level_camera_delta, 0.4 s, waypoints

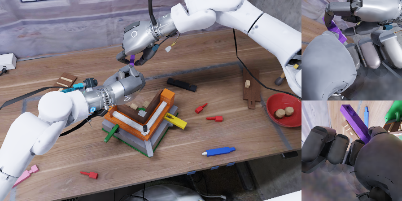R -64 596 558, -17 96 22, 97 20 -14, 15, tips -28 -145 245, -28 -168 247, -8 -135 151, 11 -139 143, 32 -146 135. L -64 580 506, 5 17 98, 100 7 -6, 12, tips -19 156 236, -19 175 237, 0 141 147, 18 144 139, 35 150 128. Camera 883, 0 83 56, 100 0 0

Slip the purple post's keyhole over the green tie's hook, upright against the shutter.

R503483499500500500514t498505502i498495502m500500500 L500500500500500500488t500500500r500500500
